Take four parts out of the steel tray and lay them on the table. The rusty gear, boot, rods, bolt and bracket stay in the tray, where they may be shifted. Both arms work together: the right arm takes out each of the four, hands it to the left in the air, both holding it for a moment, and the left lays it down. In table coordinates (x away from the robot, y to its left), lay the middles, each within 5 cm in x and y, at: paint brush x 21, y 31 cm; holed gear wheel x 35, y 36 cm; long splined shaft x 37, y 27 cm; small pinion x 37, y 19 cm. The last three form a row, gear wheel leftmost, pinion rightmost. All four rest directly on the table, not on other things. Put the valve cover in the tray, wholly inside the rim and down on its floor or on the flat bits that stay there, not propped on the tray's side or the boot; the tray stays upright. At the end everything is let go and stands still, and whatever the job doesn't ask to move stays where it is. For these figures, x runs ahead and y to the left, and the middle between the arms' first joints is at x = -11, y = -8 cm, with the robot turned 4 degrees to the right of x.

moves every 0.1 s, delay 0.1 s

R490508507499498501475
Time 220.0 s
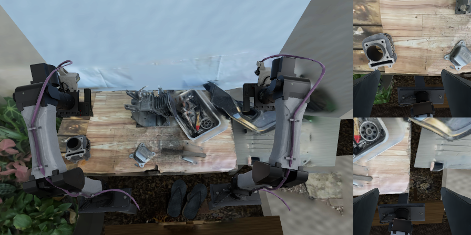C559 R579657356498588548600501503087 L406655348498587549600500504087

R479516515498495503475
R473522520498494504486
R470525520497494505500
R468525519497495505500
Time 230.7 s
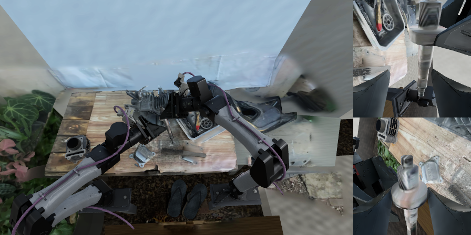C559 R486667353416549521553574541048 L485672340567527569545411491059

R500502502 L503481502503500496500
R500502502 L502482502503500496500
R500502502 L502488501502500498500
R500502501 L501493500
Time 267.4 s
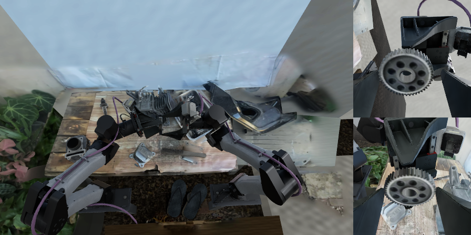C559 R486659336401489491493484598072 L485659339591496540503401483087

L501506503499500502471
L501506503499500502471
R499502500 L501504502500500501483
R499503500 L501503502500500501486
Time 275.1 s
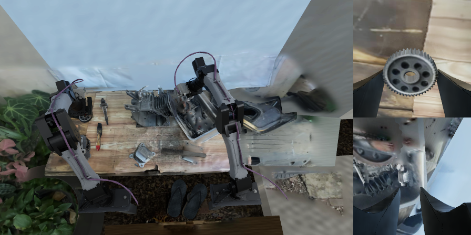C559 R521712416456589513456466583027 L373723386494593536599501514072

R503519495496498500500 L505515494496502499490
R503517495496498500500 L505515494496502499490
R503513495496498500500 L505515493495502498490
R503513496497498501500 L506515492495502498490
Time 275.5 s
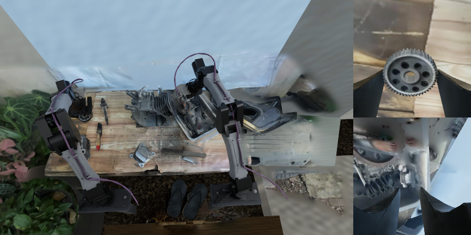C559 R521714416456589513456466583027 L372723387493593536599502514072

R502513496496498501500 L505514493495502498490
R501510496497499501500 L505510493496502499490
R498504497 L503506495497501499490
R497499498 L502503497
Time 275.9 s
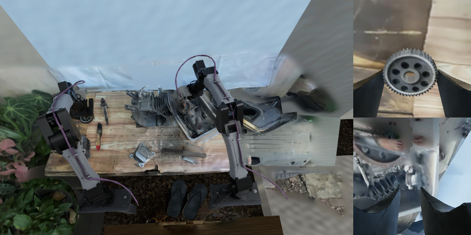C559 R522718415457590509455470584027 L373726386495594533599501512072

R497497500 L501502497
R497495501 L501502498
R498496501 L501502498
R499496501 L501502498
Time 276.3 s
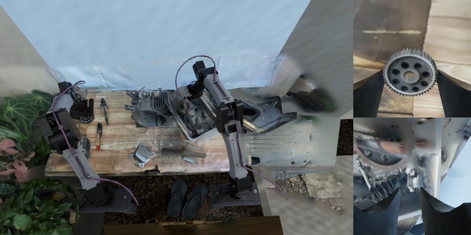C559 R522718414456589509455470584027 L373726386495594533599501512072

R499496501 L501502498
R499496500 L501502498
R499496500 L500501499
R500496500 L500501499
R500496500
R499501503 L500501499500500500516
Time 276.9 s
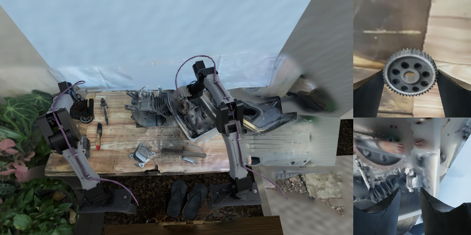C559 R522718415456589509455469584027 L373726386495594533599501512072

R499505505500502500500 L500501499500500500516
R499509507 L500501499500500500513
R498513510500504500500
R498516509500504500500 L500489500
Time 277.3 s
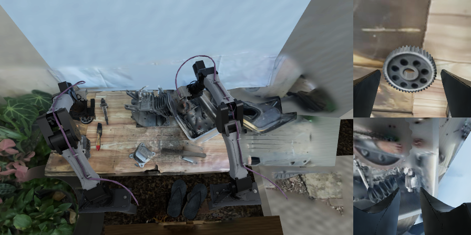C559 R521718416455589511455468583027 L374726385495594532599501512086

R499519507499503499500 L500476500
R501519503498502499500 L499466502
R502520501497502498500 L495457512506500502500
R502519500496502498500 L493453518509500503500
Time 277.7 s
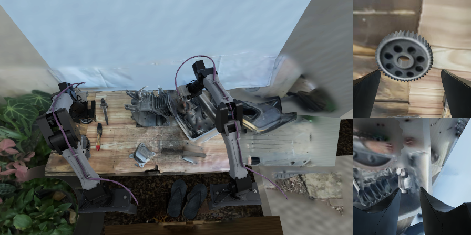C559 R521719418455588513457465583027 L375724381499597526599498512087

R502520499496502498500 L494456516509500503500
R502518500496502498500 L494459515509500503500
R502515500497502498500 L494460514509500503500
R501513501498502498500 L494461514509500503500
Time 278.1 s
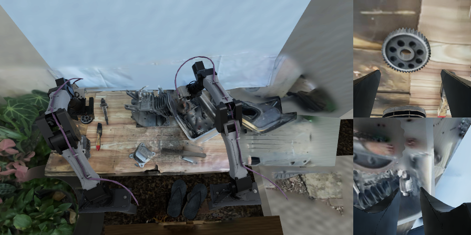C559 R521721418455589512457467584027 L375719382499597525599498512087

R502512501 L495462514509500503500
R501514501 L495466514509500503500
R501516502 L495470513509499503500
R501517502 L495472512509499503500
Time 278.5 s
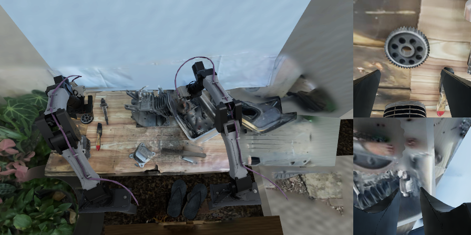C559 R521722418455589512457467584027 L375716382499597526599498511087

R500517501 L495473512508500503500
R500514501 L496473512508500503500
R501511500 L495473512508500503500
R501511499 L496476510507499503500
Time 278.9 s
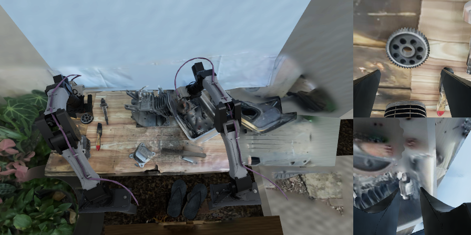C559 R521723419455589513458467584027 L374714384498596528599499511087

R501511499 L498481506506500502500
R501511499 L499488504504500501500
R501511499 L499495502
R500510499
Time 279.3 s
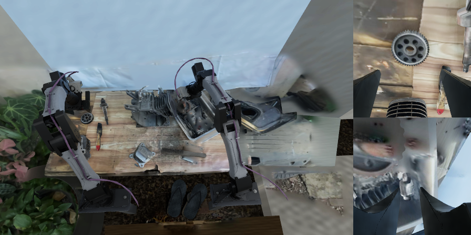C559 R521725419456589512458468585027 L374709385496595532599501511087

R500505500 L500502501
R499502500 L500502501
L500502501
L500502501
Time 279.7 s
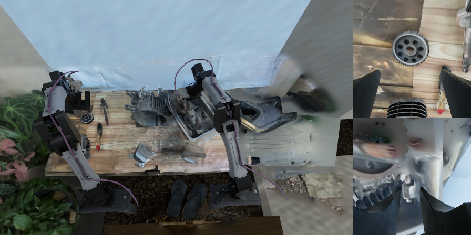C559 R521726419457590512458469585027 L374709385496594532599501511087

L500502500
L500503500
L500503500
L500503499
L500503499
R499500501 L500503499
R499501501 L500503499
R499501500500499501481 L511496491501497495488
R499501500500499501481 L522490483502495491488
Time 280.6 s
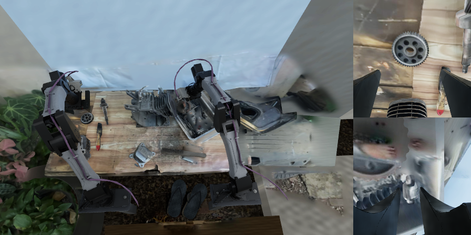C559 R521726419457590511458469585021 L374709386496594534599500511082

R500500500500499501488 L527488478502494489492
R500500500500499501487 L531481476504492487500
R500500500500499501487 L535479475504492486500
L533483475503492486500
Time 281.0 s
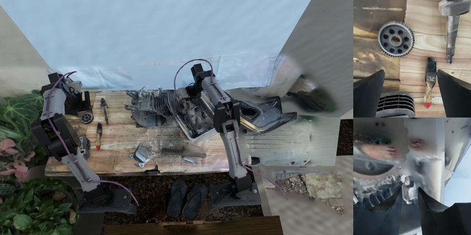C559 R521726419457590511458469585021 L382704379504593537598489517075

R500489497 L535485475503492485500
R500477494 L538486474502492484500
R500471494 L536488476502493485500
R498462496502501502490 L538486477502493485500
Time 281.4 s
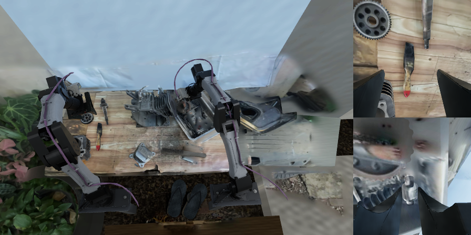C559 R521725417458590508457472586021 L391698373513590543594476523075

R496454495504501503490 L541486476502493484500
R496454495504501503490 L539488477502494484500
R491447489503504509490 L540487477502493484500
R485437487504508514490 L541488475502493483500
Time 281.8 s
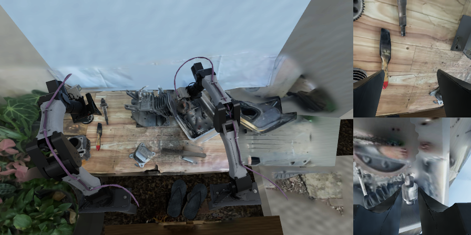C559 R521722414457590506458474587021 L401693368521585549589463526075

R484437484503509516490 L539490476501494484500
R483440479501510518490 L540489477501494483500
R482447475499511519490 L542489477500494482500
R485456474497510517490 L539492477499495483500
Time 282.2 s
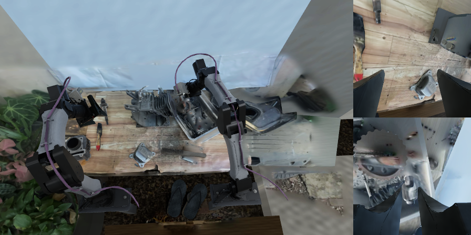C559 R516711411444582512470467590021 L412688362529579554581450529075

R484455470496510518490 L540491477500494483500
R483453469496510520490 L541491477500494482500
R486454470496509518490 L538493478498495483500
R485451467496509519490 L538492478498494482500
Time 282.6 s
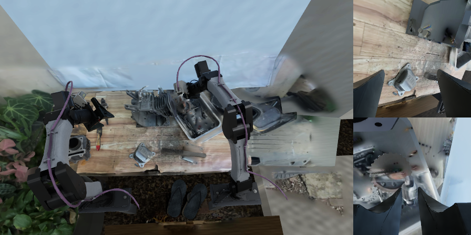C559 R512704404433573514484468593021 L423683357537571560572437529075

R485451464495509521490 L539493477498494481500
R487456465495508518490 L535496478497495483500
R487455462494508520490 L536494478497495482500
R487456460494508521490 L538495479497495481500
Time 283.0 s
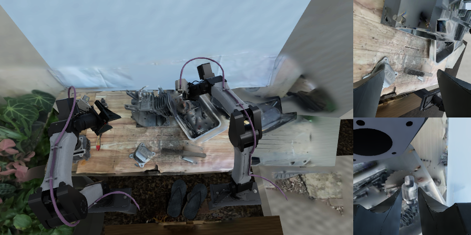C559 R507696397422561518498469595021 L433678353544561566562426527075

R490461462493507518490 L533498480495495483500
R489460459492506519490 L532497480494495482500
R488460458492507520490 L533498481495494481500
R491465459491506517490 L529501482494495483500
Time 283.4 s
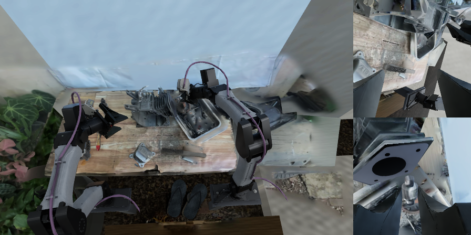C559 R504688388414546522510473596021 L445674348552550570549416524075

R491464457490505518490 L527500483493495483500
R491464456491506520490 L527501485493494483500
R493470459491505518490 L523505487493494485500
R493470455489505518490 L521504488492493484500
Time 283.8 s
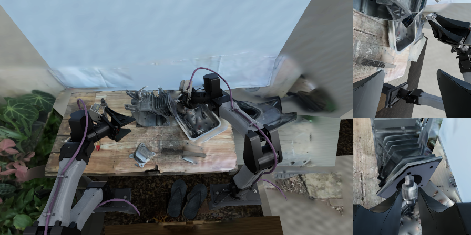C559 R500679378408531524519480596021 L455669343559538571534408521075

R492470455489505519490 L521504490492493484500
R494474459489505517490 L518507492492493486500
R494474459489505518490 L517506493492493485500
R494476459489506519490 L518505495493493484500
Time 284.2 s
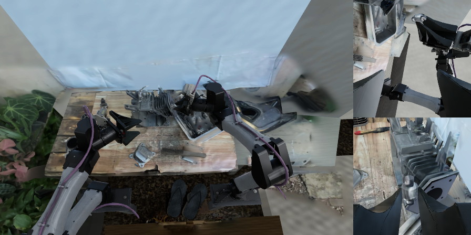C559 R496672367404515525523489597021 L464665339564527572519404519075

R495481465489506516490 L514507496492493486500
R494480465488506518490 L515507498492493486500
R493479467488507520490 L518506500493494485500
R496484472489507517490 L514509501493494488500
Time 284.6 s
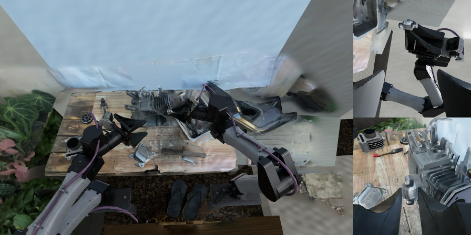C559 R492666355403499524524500597021 L472661337568514572503401517075

R497485476488507516490 L513514507492494492500
R498485480490507516490 L513515512492493496500
R498485480491506516490 L514516512493494498500
R500486486492507513490 L510517512493494499500
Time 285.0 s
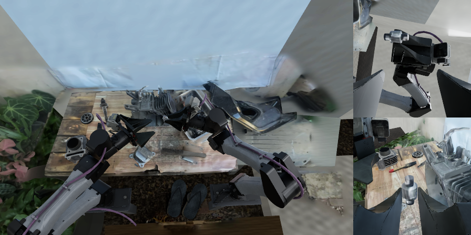C559 R488663346404487525523512597021 L478660337569510572494402519075

R504489493494507509490 L507514512495495499500
R507489499497507507490 L507512510496496500500
R509489500499506505490 L507514509496496501500
R509490499499505504490 L507511508497497501500
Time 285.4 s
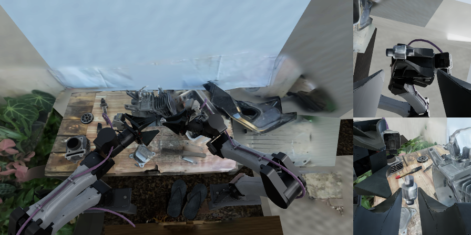C559 R487663345405485528525518595021 L481662340568511573493403521075

R508490499500504504490 L506508508498497501500
R508491498500504504490 L506508508498497501500
R506492499500503503490 L507505507498497500500
R504495500 L505503506498497500500
